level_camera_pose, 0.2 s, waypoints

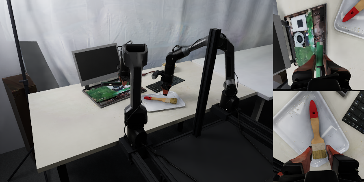R 181 597 1092, -6 100 4, 33 -1 94, 41. L -78 538 1104, -13 93 35, 51 36 -78, 18. Camera 665, 0 48 88, 100 0 0
R545649523494600504533499594041 L481634526487593535551536422018

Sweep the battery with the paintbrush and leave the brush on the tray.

R575642530484596522555490583048 L501632553487588546551546427000
